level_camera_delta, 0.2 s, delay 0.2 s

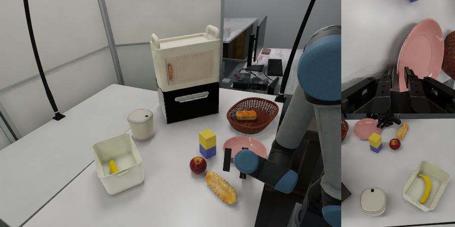R 258 728 686, 22 73 65, 23 -69 69, 20. Camera 758, -5 53 85, 100 10 0

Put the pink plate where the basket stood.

R500500500500500500480
